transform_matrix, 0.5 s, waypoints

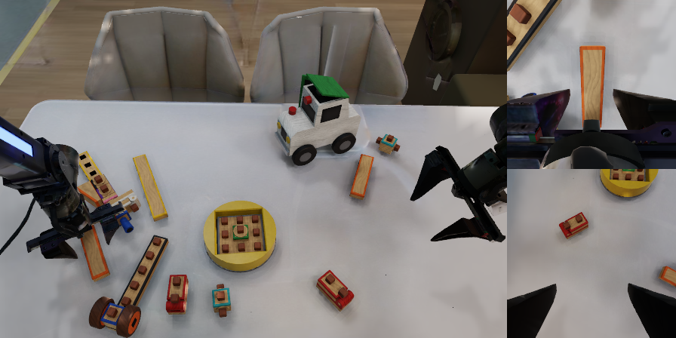R 313 -294 175, -1 50 -87, 100 2 0, 77. L 402 307 27, -1 0 -100, -39 92 0, 58. Camera 5 27 702, 64 -7 -76, -11 -99 0
right matrix: -0.023 1.000 -0.009 0.313 0.866 0.025 0.499 -0.294 0.499 0.004 -0.866 0.175; gripper: 0.077
left matrix: -0.922 -0.386 -0.009 0.402 -0.386 0.922 -0.005 0.307 0.010 -0.001 -1.000 0.027; gripper: 0.058

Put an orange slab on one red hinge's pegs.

right matrix: -0.023 1.000 -0.008 0.313 0.866 0.024 0.499 -0.294 0.499 0.004 -0.866 0.175; gripper: 0.078
left matrix: -0.925 -0.381 0.001 0.404 -0.381 0.925 0.002 0.307 -0.002 0.002 -1.000 0.014; gripper: 0.019
